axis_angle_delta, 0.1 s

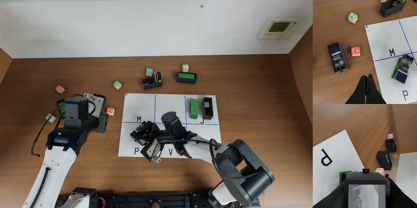R 242 54 91, 12 86 -49, 40 41 82, 40. L 308 196 195, 63 -16 -76, -25 -97 0, 0. Camera -6 -3 899, 45 -2 -89, -3 -100 0

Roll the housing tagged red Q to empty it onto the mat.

right position: -0.7 -0.4 0.1; rotation: 0.57 0.77 -0.28 1.1; gripper: 2.6
left position: 0.0 0.0 0.0
